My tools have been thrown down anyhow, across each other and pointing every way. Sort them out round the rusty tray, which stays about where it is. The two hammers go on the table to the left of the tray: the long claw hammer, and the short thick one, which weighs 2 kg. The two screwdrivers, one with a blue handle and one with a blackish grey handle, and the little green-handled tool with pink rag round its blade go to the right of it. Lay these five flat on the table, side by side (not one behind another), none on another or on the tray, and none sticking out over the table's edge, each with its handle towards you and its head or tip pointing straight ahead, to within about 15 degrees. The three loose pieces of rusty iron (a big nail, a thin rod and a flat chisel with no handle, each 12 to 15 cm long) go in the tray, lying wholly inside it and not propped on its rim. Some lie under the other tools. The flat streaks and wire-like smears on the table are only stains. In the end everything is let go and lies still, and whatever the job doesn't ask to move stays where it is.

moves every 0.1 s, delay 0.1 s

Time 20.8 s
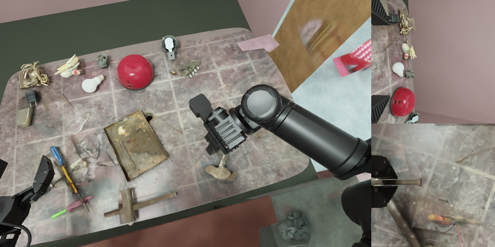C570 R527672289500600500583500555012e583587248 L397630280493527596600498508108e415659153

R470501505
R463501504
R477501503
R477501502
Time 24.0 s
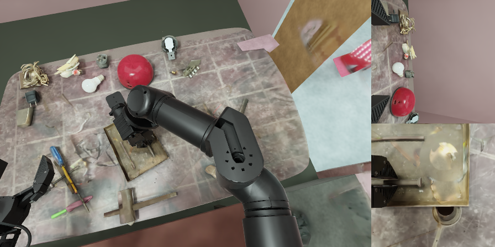C570 R464686298499600500586500551012e526595261 L397630280493527596600498508108e415659153

R501507499
R501504499499500499515e498506498
R500502499500500499515
R498501498500500500512
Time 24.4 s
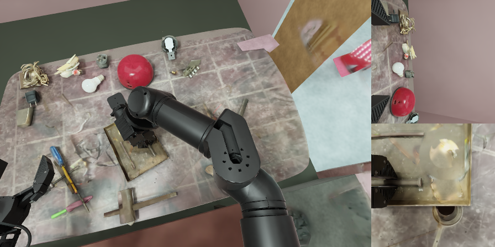C570 R465688299500600500586500551017e525596261 L397630280493527596600498508108e415659153

R499501498499500500505
hold
hold
hold
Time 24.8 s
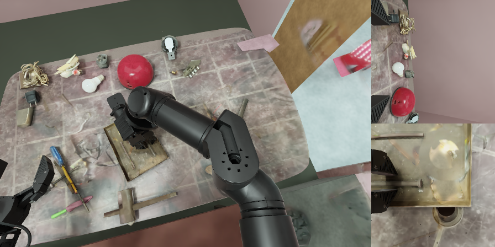C570 R464688299500600500586500551025e524597261 L397630280493527596600498508108e415659153

hold
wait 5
R500490500 L499503500497502500481
R500479500 L498506501493503499481
R503469502501498501518 L495506502490504499465
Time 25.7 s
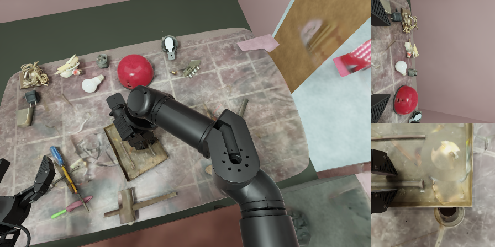C570 R465686298501600499586500551025e525596261 L397632280495531595600498506101e412659156

R506464502502496501518 L495505503489505500472e468493535
R506470503501496501513 L494503503492503500483e467491523
R515482502502490502505 L491506503489504501475
R526490502503484502500 L489512502484506501480
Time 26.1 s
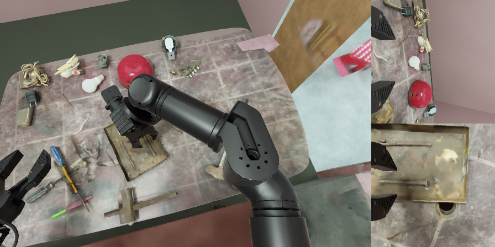C570 R467674298499600500582500557042e531591262 L398635281503544590600497499068e399655166

R532493502503482502500 L484515501479508501479e407444515
R530494501502482502500 L482515499476509502488e410434521
R531495501502482502500 L479515499474509502494e419427525
R530496500502482503500 L478516500473508503500e433425528
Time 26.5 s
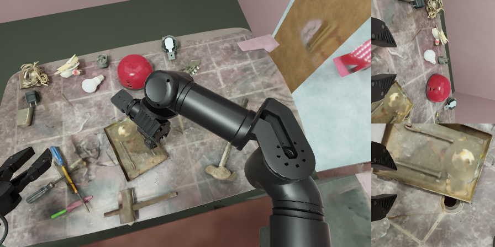C570 R480672298496600503564500577042e542589263 L398640282512561579599497488046e377642171

R529496500501482503500 L478516502476507505500e453431528
R529496499501481503500e537493493 L485515504481507505500
R530494500502481503500e543484491 L495515502483509505500
R533494501503480502500 L492514503484510506500
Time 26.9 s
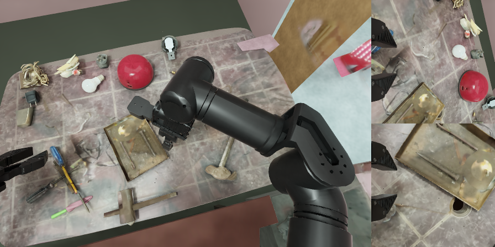C570 R492671298491600502542502591042e556589260 L392647282516583553597496476045e359616183

R536495500502479502500 L491513502485511507500e491444524
R536496498502480502500 L491512501486511507500
R537497499502481501500 L491511502487512508500
R535497499501481502500 L494511501488514508500
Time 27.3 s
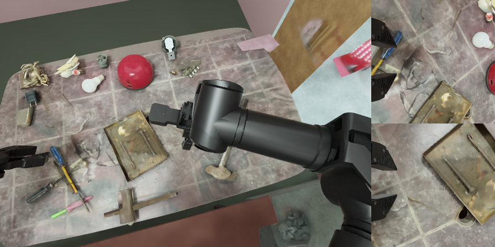C570 R504669299486599502513500599042e574581253 L389653282516594531592497461045e357596193

R535497499500482502500 L495511502489515508500
R536498499500482502500 L495512501490515508500
R534498499500482502500 L494512500492516508500
R534498499499483502500 L492511500493517507500
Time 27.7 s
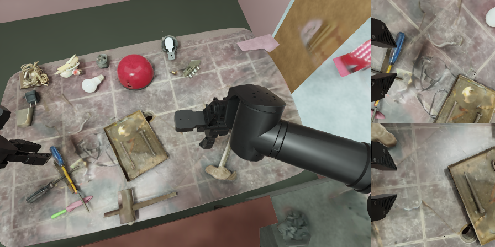C570 R518668298482598497484500599042e588578244 L388658283511598514581499442045e361585202

R534497501499483503500 L493510500494517507500e510479512
R535498502499483503500 L493510501495517507500e509483511
R536498501499483502500 L492508501496518506500
R535498501499482502500 L493508500497518504500
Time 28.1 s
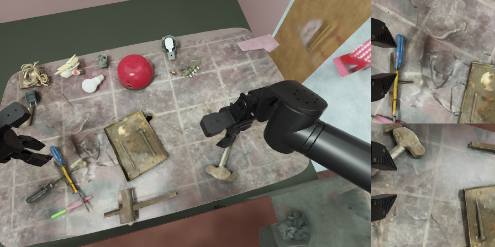C570 R530666298480597490457500590042e595579236 L386662284505600504563500422045e364578207

R535499501499482502500 L494507501498518503500
R535499501499483502500 L495507501499519503500
R535499501498483502500 L496506501499519502500
R535499501498483501500 L496505500499519501500
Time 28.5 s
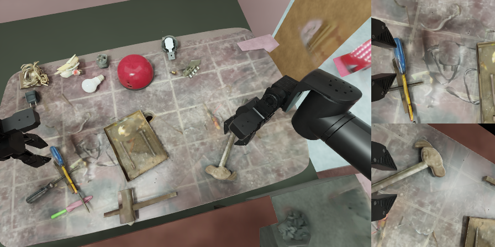C570 R544665298480596483434499575042e596581235 L384665284501600501538500408045e365576207

R533499501498483501500 L496504501500519501500
R533499501498482501500 L496505501500518500500
R532500501498483501500e479513520 L495505501500518500500
R529500501497485500500e475515522 L495506500500518500500
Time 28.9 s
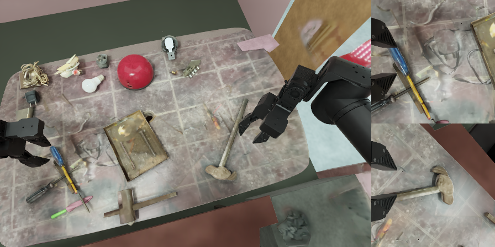C570 R557664298483595475416499554042e590583241 L384666285500600501510501401045e365577207

R521501501498489500500 L496506499499519500500
R515502501499492500500 L495506500499519500500e500511502
R509502500499496500500 L496506501500518500500e501511503
R503502500 L498506501500518500500
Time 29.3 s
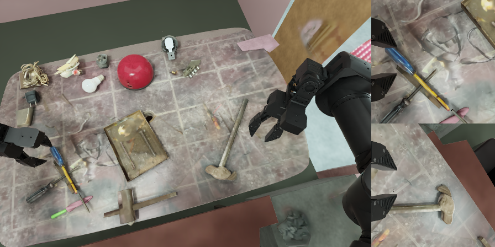C570 R565663298486595470408499540042e582588248 L382668285500600500481500402045e365579208

L497505501500519500500
Re498492502 L497505501500519500500
Re497491503 L495506501500518500500
R505499500 L497506501500518500500
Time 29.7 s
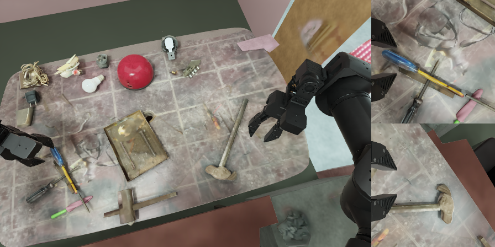C570 R565664298486594470408499540042e581588249 L381670286500600501454501411045e367582210

L496506501500518501500
L496506502499519500500
L497511502499517500500
L496515502500512501500
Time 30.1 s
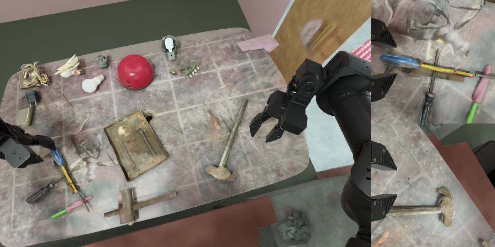C570 R566664298487594470408500540042e580587249 L380672286500600500431500428045e372584215

L498513500500509500500
Re498493502 L499511499500505500500
Re497493502 L499509499
R503500500 L500508499
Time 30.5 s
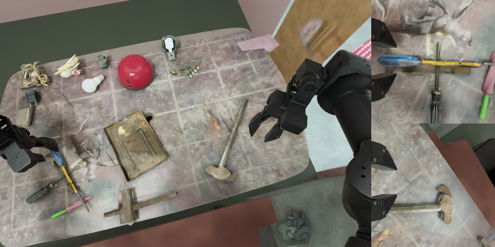C570 R565664298486594470408499540042e580586250 L379677287500600501423500436045e376587219

L500508500
L499509499
L499509499499501500500
L500506499
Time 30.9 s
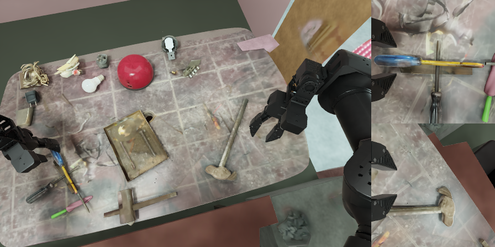C570 R566664298487594470408500540042e579586250 L379680287500600500423500436045e377589220

L500503499
hold
hold
hold
